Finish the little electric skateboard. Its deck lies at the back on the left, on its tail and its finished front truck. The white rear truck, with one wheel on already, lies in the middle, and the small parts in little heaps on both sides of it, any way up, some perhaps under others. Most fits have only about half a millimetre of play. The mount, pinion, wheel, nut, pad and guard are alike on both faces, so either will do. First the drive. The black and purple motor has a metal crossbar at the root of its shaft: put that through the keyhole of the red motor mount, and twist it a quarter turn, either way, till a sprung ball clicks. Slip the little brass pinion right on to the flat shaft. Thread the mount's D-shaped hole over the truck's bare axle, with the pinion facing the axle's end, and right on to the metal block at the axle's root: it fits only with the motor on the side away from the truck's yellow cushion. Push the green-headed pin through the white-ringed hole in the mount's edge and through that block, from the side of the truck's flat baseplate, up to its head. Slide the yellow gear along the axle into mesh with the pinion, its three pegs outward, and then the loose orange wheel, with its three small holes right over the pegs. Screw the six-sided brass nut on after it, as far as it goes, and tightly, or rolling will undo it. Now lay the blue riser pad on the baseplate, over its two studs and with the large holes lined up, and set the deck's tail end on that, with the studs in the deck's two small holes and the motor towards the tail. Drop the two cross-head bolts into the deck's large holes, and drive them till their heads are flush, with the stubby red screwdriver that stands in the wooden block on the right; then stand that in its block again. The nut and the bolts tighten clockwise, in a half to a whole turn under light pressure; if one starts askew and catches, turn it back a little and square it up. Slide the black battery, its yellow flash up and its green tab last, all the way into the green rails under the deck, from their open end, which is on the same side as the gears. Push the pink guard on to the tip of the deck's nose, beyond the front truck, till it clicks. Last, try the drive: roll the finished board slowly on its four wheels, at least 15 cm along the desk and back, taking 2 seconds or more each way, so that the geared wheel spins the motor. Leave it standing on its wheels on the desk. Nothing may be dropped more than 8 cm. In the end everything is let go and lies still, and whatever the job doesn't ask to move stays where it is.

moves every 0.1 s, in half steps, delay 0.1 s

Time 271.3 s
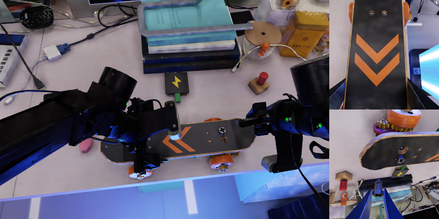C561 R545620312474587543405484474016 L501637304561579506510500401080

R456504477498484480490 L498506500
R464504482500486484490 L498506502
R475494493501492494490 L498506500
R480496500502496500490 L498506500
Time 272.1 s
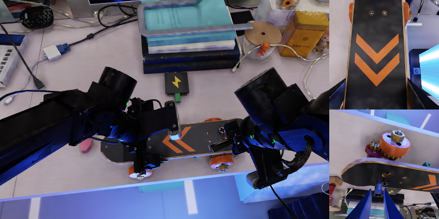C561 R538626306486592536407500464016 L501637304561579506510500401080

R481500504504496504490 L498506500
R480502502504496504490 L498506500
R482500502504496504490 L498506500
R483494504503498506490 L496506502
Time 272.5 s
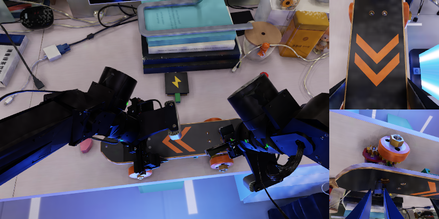C561 R537628306488592537407502463016 L501637304561579506510500401080

R485492505503498508490 L498506502
R485492505501498508490 L498506500
R485492505501498508490 L498506500
R485492505501498508490 L498506502
R485492505501498508490 L498506500
R487492505501498508490 L498506500
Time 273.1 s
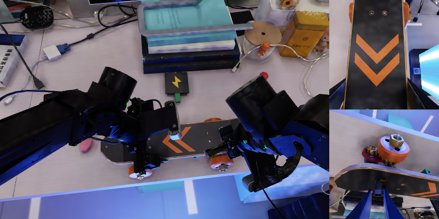C561 R536628306486592537407501463016 L501637304561579506510500401080

R492492503 L498506502
R496494502 L496506502
R498494502 L498506500
R500494502 L498506500
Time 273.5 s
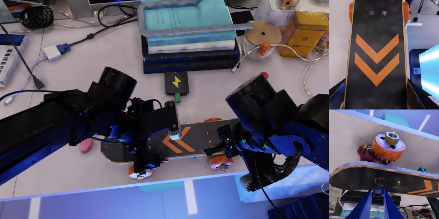C561 R535628306484592537408499462016 L501637304561579506510500401080

L498506502
L498506502
L498506500
L498506500
R498506502498500502490 L498506502
R496512504496500504490 L498506500
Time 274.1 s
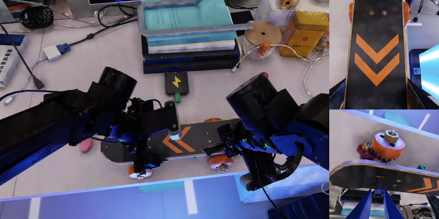C561 R535627306484592537407499462016 L501637304561579506510500401080

R496510504 L498506500
R498512500 L498506502
R500516500 L498506502
R500516498 L498506500
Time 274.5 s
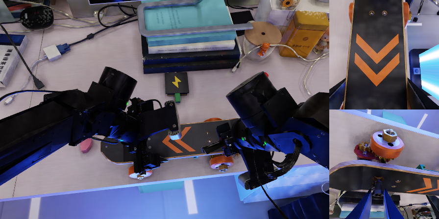C561 R534629307482592536407497462016 L501637304561579506510500401080

R500510498 L498506502
R500506500 L498506502
R502506500 L498506502
R500506498 L498506502
R500506498 L498506500
R502506498 L498506500
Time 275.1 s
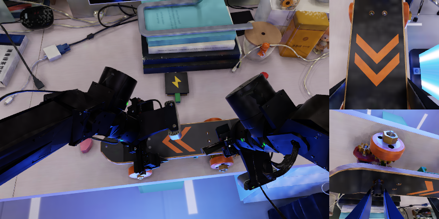C561 R534630307482592536407497462016 L501637304561579506510500401080

L498506502
L496506502
L498506502
L498506500
L498506500
L498506502
L498506502
R498502500 L498506500
R500506502 L498506500
R500510502 L498506502
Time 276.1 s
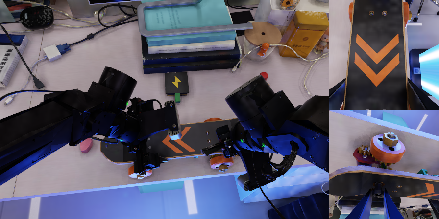C561 R535631307483592535407497462016 L501637304561579506510500401080

R500510502 L498506502
R498506500 L498506500
L498506500
L496506502
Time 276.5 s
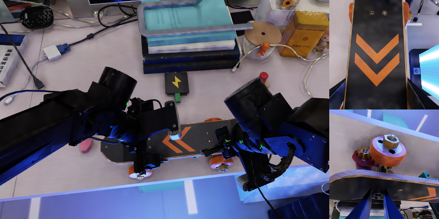C561 R535632307483592535407497462016 L501637304561579506510500401080

L498506500
L498506500
L498506502
L498506500
L498506500
L498506502
L496506502
L498506500
L498506500
L498506502
R500500502500500500514 L498506502500498502514
R500500502500500500509 L498506500500498502508
R500500500500500500506 L498506500498498502507
R502500496 L522476504502504484500
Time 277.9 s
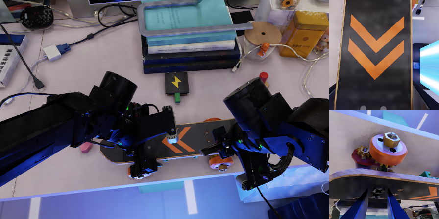C561 R534632307482592536407497462025 L497642303554584506514498401087

R502500496 L525470507504506482500
R502500496 L520478502503504486500
R508470497496502500500 L512484501503504492500
R512440499 L508490499
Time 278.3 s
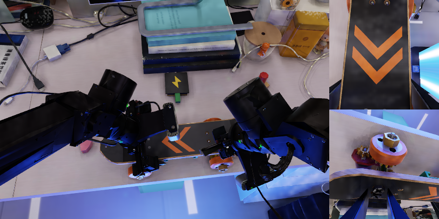C561 R535631307483592535407497462024 L500639304559580506512499401087

R508436501 L504496498
R522468524494512501512 L496496498501502490500
R537496546486522499512 L486494499502500482500
R539504554486524499507 L486496499502502480500
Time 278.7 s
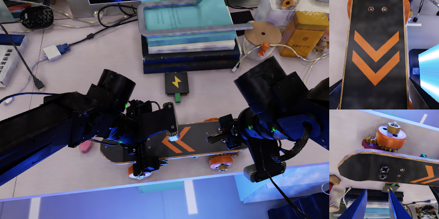C561 R539623312486593533405496470035 L499638303564577506511498401087

R535504552486522501500 L486496501504502480500
R536504556486524503500 L486494497504504478500
R537506552488524501500 L486494499504502478500
R537506552488524501500 L488494499504502478500
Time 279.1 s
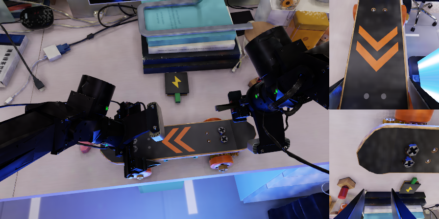C561 R547625323491596526401495486035 L496638303573568507511498401087

R538506556486526501500 L486492499506502477500
R537506554488526501500 L486492499504502478500
R537506552486526501500 L494496499503502488500
R539506554486526501500 L500498498502502496500
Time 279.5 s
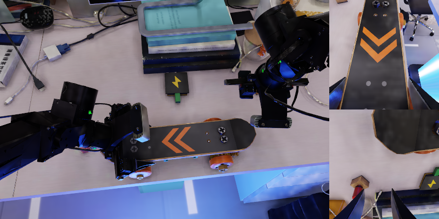C561 R554626334495598519400495503035 L494637303581558508511499401087

R537506550488524501500
R539506548486524501500
R535504548486524503500
R534506542486522503500
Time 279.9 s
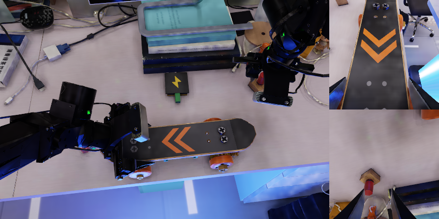C561 R561628345498599512402496519035 L494637303581558508511499401087

R524504525490516501500
R516508518492512501500 L500500500500502498460
R512510517494510501500 L500500500500502498460
R512510517494510501500 L500500500500502500460
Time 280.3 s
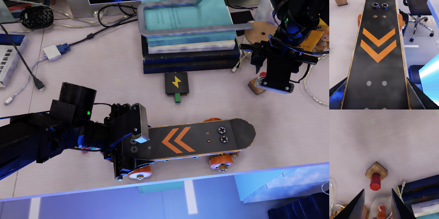C561 R565630350499600507404497527035 L494637303581558508511499401080

R512508515496510500500 L500500500500500500460
R509506511496508500500 L500500500500500500460
R507504509496506502500
R507504509496506502500
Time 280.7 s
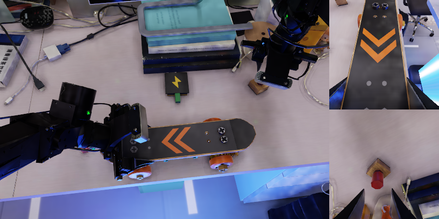C561 R567632353499600505405498531035 L494637303581558508510499401080

R509504509496506500500
R509506509498506500500
R506502505
hold
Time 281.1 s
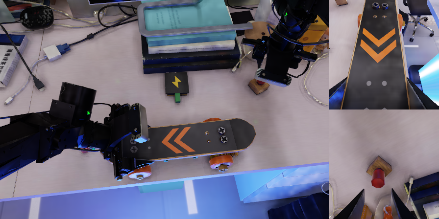C561 R568633355499600503406498534035 L494637303581558508510499401080

hold
hold
hold
hold
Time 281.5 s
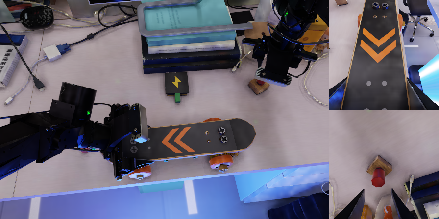C561 R569632355499600503406498534035 L494637303581558508510499401080

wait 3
R500516500498492502500
R500530500496486504500
R498536502496482504500
R498524502498486502500
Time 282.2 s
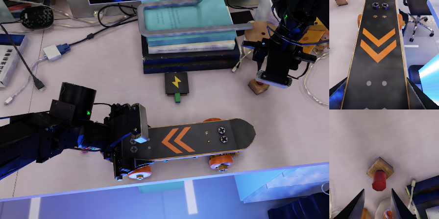C561 R569637355498600501405498530035 L494637303581558508510499401080

R498518502500492502500
R498516502
R496518502
R496518502
